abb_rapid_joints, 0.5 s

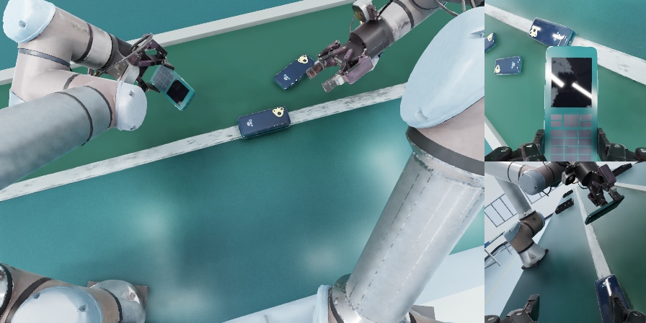R joints 78 -53 77 -51 -51 52, 528 -112 170, -55 75 -36, 79 33 -52, 78. L joints 81 -83 125 -155 -112 -61, 534 252 148, 31 -43 -85, -66 55 -52, 59. Camera 77 -2 765, 38 6 -92, 9 -100 -3
T_ROB_R: MoveAbsJ [77.9,-52.9,76.6,-50.9,-51.3,51.8], vmax, fine, tool0;
T_ROB_R: g_MoveTo 77.7;
T_ROB_L: MoveAbsJ [80.6,-83.0,124.8,-155.4,-112.1,-61.5], vmax, fine, tool0;
T_ROB_L: g_MoveTo 58.7;

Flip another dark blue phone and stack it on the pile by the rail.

T_ROB_R: MoveAbsJ [73.9,-40.3,63.7,-22.8,-50.7,39.0], vmax, fine, tool0;
T_ROB_R: g_MoveTo 78.3;
T_ROB_L: MoveAbsJ [62.5,-67.2,137.0,-219.8,-115.8,-49.6], vmax, fine, tool0;
T_ROB_L: g_MoveTo 40.4;
